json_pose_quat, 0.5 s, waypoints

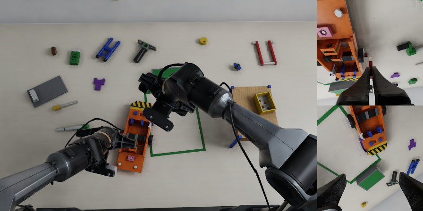R 329 -12 165, 28 21 -94, 45 83 32, 94. L 254 137 77, 47 -7 -88, 22 98 4, 5. Camera 3 3 850, 41 -1 -91, -2 -100 0
{"right": {"position": [0.329, -0.012, 0.165], "rotation": [0.112, 0.252, 0.951, 0.139], "gripper": 0.094}, "left": {"position": [0.254, 0.137, 0.077], "rotation": [0.242, 0.111, 0.964, -0.006], "gripper": 0.005}}

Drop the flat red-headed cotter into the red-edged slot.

{"right": {"rotation": [0.113, 0.252, 0.951, 0.139], "gripper": 0.095}, "left": {"position": [0.260, 0.130, 0.084], "rotation": [0.252, 0.105, 0.962, -0.019], "gripper": 0.000}}
